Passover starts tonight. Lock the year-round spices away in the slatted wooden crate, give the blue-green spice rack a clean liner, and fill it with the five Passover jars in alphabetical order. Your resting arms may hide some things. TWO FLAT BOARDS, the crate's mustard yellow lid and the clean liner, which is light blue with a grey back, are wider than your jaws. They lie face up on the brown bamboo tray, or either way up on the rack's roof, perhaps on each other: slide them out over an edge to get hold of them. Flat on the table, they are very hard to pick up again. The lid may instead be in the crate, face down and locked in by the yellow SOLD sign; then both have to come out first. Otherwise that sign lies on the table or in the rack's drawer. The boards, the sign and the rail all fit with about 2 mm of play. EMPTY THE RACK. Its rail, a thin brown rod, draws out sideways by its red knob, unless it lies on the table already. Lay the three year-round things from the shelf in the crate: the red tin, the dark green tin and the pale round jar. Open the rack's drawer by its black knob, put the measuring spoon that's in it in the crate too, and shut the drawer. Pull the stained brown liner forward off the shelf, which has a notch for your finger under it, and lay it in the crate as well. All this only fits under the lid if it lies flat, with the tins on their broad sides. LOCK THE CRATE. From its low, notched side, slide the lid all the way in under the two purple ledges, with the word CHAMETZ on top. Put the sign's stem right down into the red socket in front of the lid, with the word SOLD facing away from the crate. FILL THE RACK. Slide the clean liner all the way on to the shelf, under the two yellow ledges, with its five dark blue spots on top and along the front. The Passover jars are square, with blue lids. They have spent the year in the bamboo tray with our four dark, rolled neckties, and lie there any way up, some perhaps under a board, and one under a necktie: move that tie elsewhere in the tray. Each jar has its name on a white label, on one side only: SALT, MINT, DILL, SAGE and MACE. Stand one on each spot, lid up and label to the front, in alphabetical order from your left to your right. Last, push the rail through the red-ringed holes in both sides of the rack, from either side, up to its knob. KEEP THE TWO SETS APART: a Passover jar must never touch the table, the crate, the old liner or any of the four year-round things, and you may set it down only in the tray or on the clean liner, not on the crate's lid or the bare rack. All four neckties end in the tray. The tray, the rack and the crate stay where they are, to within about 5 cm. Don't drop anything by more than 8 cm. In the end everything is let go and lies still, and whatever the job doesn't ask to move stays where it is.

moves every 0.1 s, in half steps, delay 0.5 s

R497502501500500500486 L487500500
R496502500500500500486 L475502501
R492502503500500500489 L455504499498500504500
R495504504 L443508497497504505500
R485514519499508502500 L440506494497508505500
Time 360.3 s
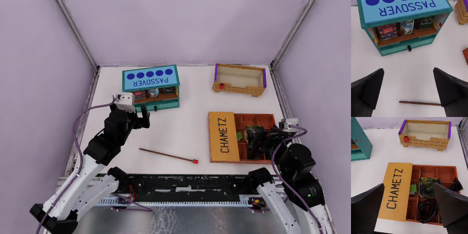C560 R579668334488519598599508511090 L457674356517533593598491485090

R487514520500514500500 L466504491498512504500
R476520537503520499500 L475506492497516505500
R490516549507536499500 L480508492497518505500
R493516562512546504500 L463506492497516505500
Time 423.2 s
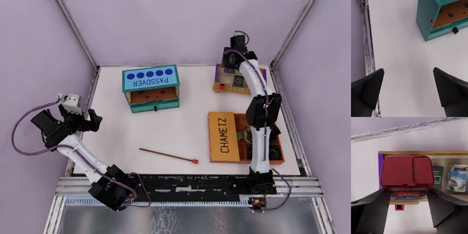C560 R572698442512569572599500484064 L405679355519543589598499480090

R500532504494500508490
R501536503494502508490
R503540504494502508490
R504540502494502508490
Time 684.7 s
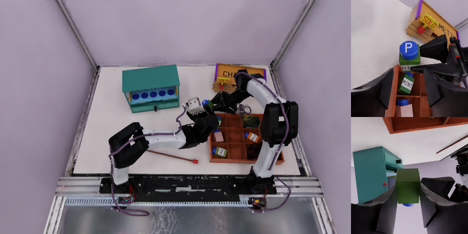C560 R539704378437578493497488401038 L533697371514525596583444502055

R505502503 L489488544505494491500
R505500498 L490490545505492491500
R505498494 L492490546505492491500
R503498490 L490490545505492494500
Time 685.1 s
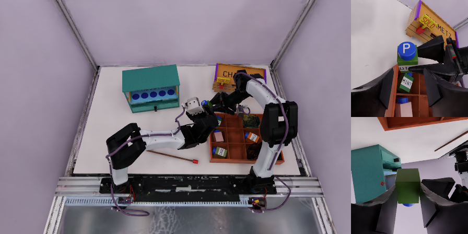C560 R538704378437577493497489401038 L533696371514525596583444502055

R497498487 L492494541505492494500
R495498484494496499490 L491498538505490494500
R494498481494496499490 L494500537505490494500
R490494479493496501490 L491496536505490494500
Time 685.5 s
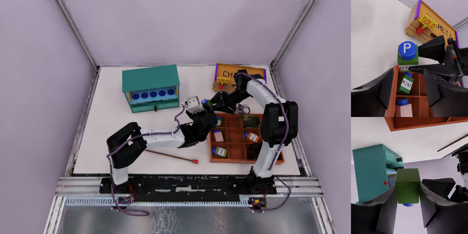C560 R539704380436577496495491401038 L533697373515525596583444502055

R489492478492494503490 L487494534505490494500
R485492477491494504490 L485490533505492494500
R485490477491494504490 L486488531505492494500
R485490477493494505490 L486488531505492491500
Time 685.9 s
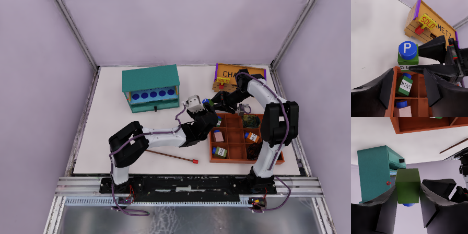C560 R541705381438578498494492400038 L534697374515525596583444502055

R485490477491494504490 L486488531505490491500
R485490477491494504490 L486488531505490491500
R485490477491494504490 L486488531505490491500
R485490477493494505490 L484486519505492491500
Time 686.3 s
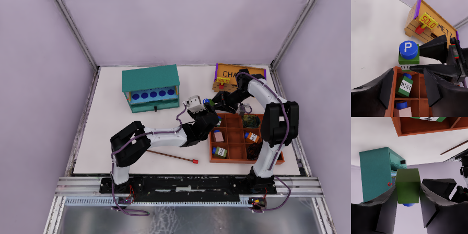C560 R541705382439579498493493400038 L535698374515525596583444502055

R485490477493494505490 L482482504505492491500
R485490477491494504490 L480478492505492491500
R485490477491494504490 L478476482504490493500
R485490477493494505490 L479476480504490493500
R485490481495494504490 L475474478504492493500
R488490489500496504490 L474472480505492491500
R491492495 L477472479505494491500
R496494500 L478472482505494491500
R500496504 L478468482503496490500
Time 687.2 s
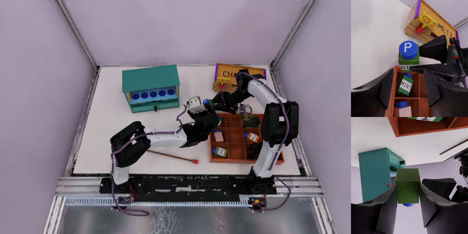C560 R541706380439579495494489401038 L534698373514525596583444502055

R503498506 L475464483503496490500
R506500510 L476464485503496490500
R510502512505502496490 L480468487503496490500
R511506514505504496490 L482478491504496493500
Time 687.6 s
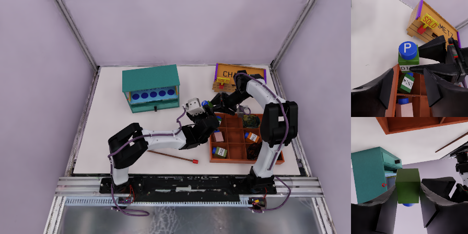C560 R539705378437577492497487401038 L533697371512524596583445504055

R511506514505504496490 L482486491
R511506514505502496490 L482488491
R507506513 L482488491
R507506513 L486486493
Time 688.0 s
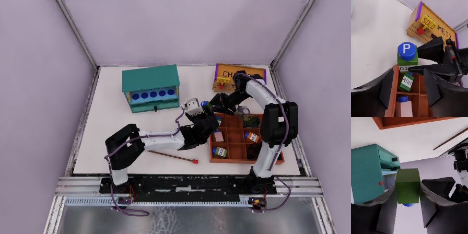C560 R538703377436576491498487401038 L532694370512524596582443504055

R505506512 L491484495
R505504512 L496488498
R503504511
R503502508
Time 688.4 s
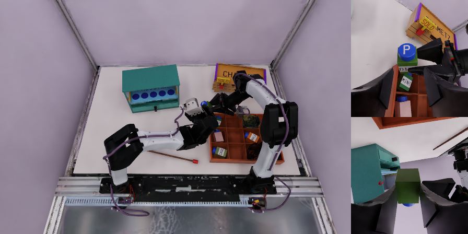C560 R538703376436576491498487401038 L531694369512524596582443504055

R502500505 L502504501
R502500505 L502504501
R502500505 L502504501
R502500505 L502506501
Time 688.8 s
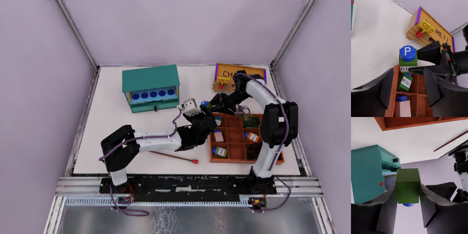C560 R538704377437577492498488401038 L529692369511522597581441504055

L502506501
R500504500 L502506501
R499506497 L500506500
R499506497 L500506500
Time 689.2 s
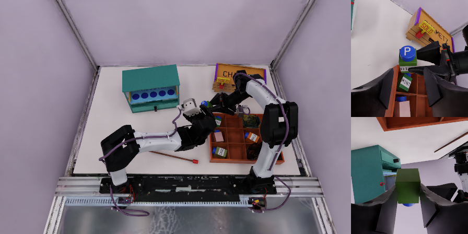C560 R538704378437578493498489401038 L529692369511522597581441504055

R499506497 L500506500
R499504497 L502504501
hold
hold
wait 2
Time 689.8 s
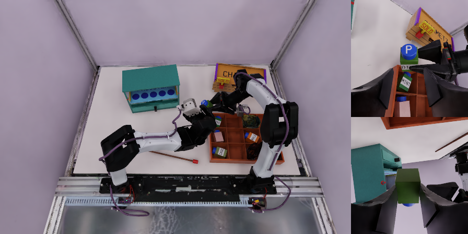C560 R539704378437578494497490401038 L529692369511522597581441504055

L503504513
L503508524
L505510534
L507510539
L506508546
L509498548
L515492546
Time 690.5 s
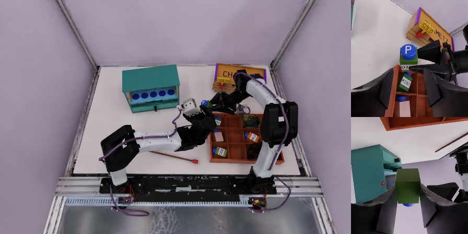C560 R539704378437578493497489401038 L530692369511522597580441504055

L515488544
R498500495 L514488539
R495500493 L512490533
R494500490 L510492528
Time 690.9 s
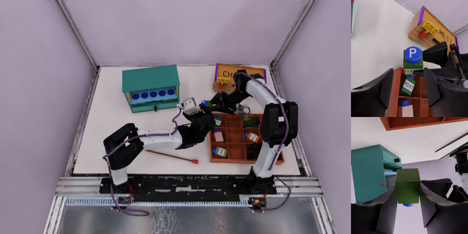C560 R539704378437578493497489401038 L529696373510523597581442505055

R493500487495498502490 L511494526
R493498487495498502490 L515496523
R490496488495498504490 L515496523
R489494487495498504490 L516498522
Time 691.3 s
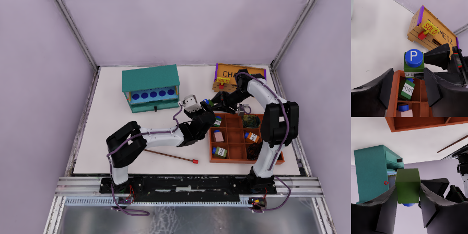C560 R540704380438578496496491400038 L531696376512524596582442504055

R487492486495498506490 L514496521
R488490485495496506490 L514494521
R486490484495496506490 L513494518
R486490484496496507490 L511494517
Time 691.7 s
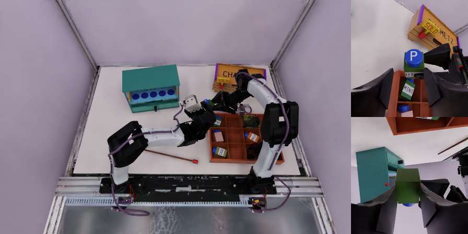C560 R541705380439579496495491401038 L531697376512524596582443504055

R495494497 L507490517
R499494506 L509490514
R501496507 L508492511
R503498508 L506496505
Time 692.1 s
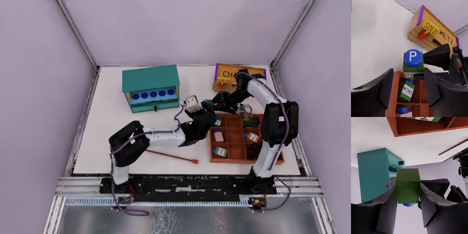C560 R540705379438579494496489401038 L532698376511523597581442504055

R503498506
R503498506
R503498508
R501498507
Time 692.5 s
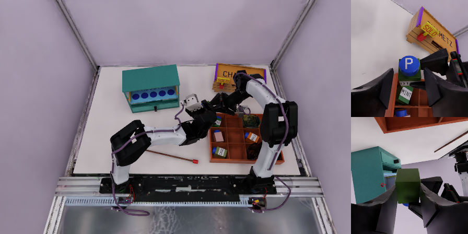C560 R539704377437577492497487401038 L532697378511522597580441505055

R502496505
R501496503
R501498503
hold
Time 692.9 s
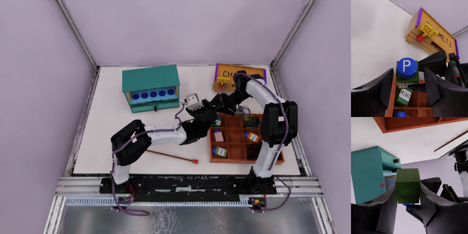C560 R539705377437577492497487401038 L533697379511522597581441504055

hold
hold
hold
hold
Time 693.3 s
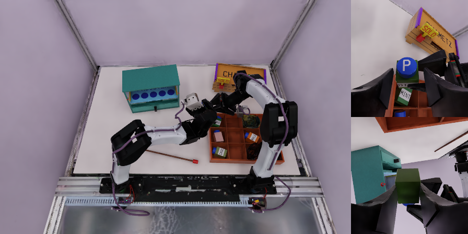C560 R539705378437577492497488401038 L533697379511522597581441504055

L499502497500500500489
L499504497500500500489
L499506497500500500491
L499506497
L501508498
L501510498
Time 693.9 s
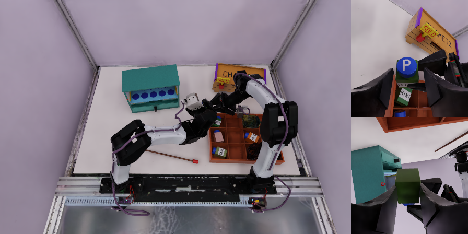C560 R539705378437577493497488401038 L533697379511522597581441504052

L501510498
L501510498
L498508499499500502460
L498508499499500502460
L500504500498500499462
L501504498498500499462
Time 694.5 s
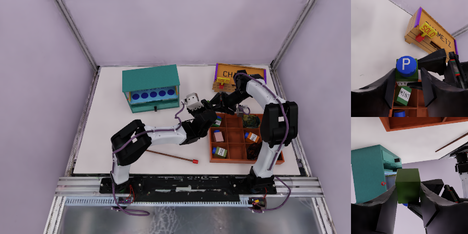C560 R539704378437577494497489401038 L533697379512522597580441504044

L501504498500502500462
L501504498
L500504500
L501504498
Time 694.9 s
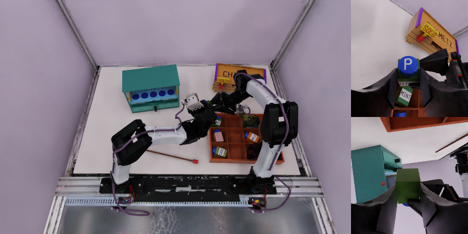C560 R539704378437578494497490401038 L533697379511522597581441504038

L501504498
L501504498
L501504498
L501504498
L501504498
L500504500
L500504500
L501504498
L501504498
L501504498
L501504498
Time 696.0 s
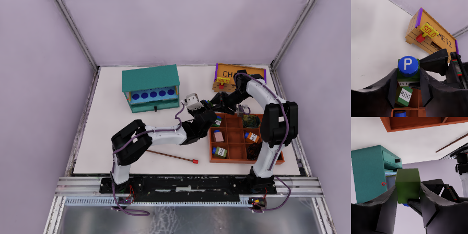C560 R539704378437578494497490401038 L533697379511521597581441504038

L501504498
L501504498
L500504500
hold
L501504498
L501504498
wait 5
R501498498497500501515
R501498498497500501515
R501498498497500501514
R497498501
R497498505 L495496502
R497498505 L495496502
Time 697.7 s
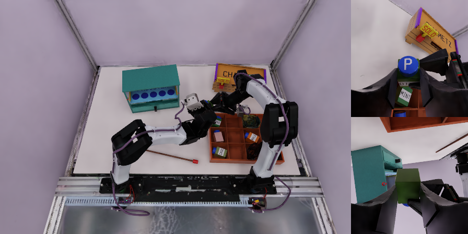C560 R539705378437578494497489401038 L533697379511521597581441504038

R497498505 L495496502
R508492506 L495496502
R517488506 L495496502
R528476508 L495496502
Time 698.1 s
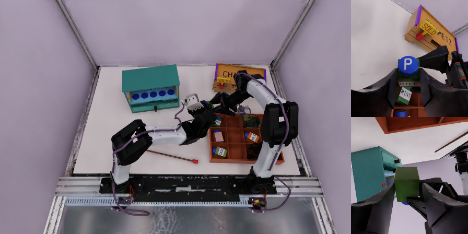C560 R539705378437578492496487401051 L533698379513522597581441503038

R534468509 L497496501
R540462510 L497496501
R541462508 L499496502
R540472501506494497500 L470494502502496505490
R544490493509486491500 L439488505506492510490
R548506486512482486500 L412480504509490514490
R544512489510482485500 L421454509512488506490
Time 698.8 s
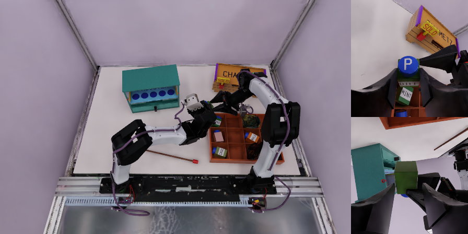C560 R543700378436577493497488401051 L533698379512523597581442504038

R541520490514480482500 L419422517518486500490
R540528489516476481500 L418410519522486498490
R542536488518474478500 L402420515523486503490
R541536490516478477500 L415430517521486502490
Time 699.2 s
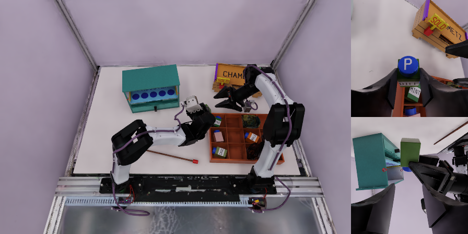C560 R546693379434575494501493400051 L527707376510528595588452505038

R543538491516478477500 L417430518521484504490
R546540490517476475500 L417430518522484505490
R549540487520472474500 L401432514521484507490
R547538488517478475500 L414434514521484502490
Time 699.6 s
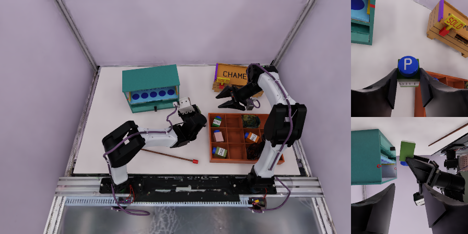C560 R548692377434575494510501401051 L515705376506527596591459506038

R545538487517476475500 L414430514523484503490
R546538485517474475500 L415432512522484505490
R549540485520472474500 L400438511522484509490
R546536485516476477500 L415438512521484504490
